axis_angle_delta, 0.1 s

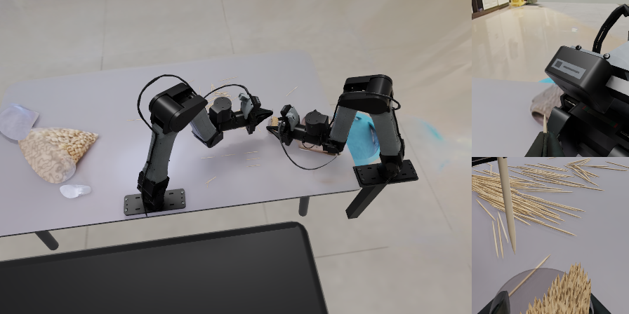R 237 -40 37, 60 76 -26, 78 -62 0, 37. L 233 -19 116, 16 -99 -5, -99 -16 2, 1. Camera -468 199 1037, 50 -7 -86, -14 -99 0

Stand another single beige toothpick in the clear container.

right position: 0.0 0.0 0.0; gripper: 2.9
left position: 0.1 0.0 -1.0; rotation: -0.72 -0.69 -0.03 0.3; gripper: 0.0
